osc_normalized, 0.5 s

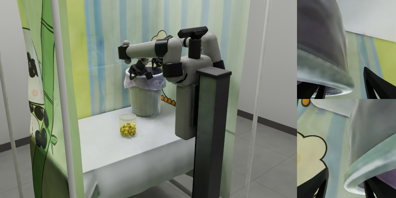R 607 -300 290, 47 12 -87, -25 97 0, 48. L 538 -54 282, 51 13 -85, -24 97 1, 49. Camera -1056 1177 870, 72 -61 -34, -65 -76 0

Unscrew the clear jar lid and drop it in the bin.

[0.005, 0.008, 0.236, 0.001, 0.000, -0.005, -0.12, -0.011, -0.011, 0.229, -0.001, 0.004, -0.001, -0.11]
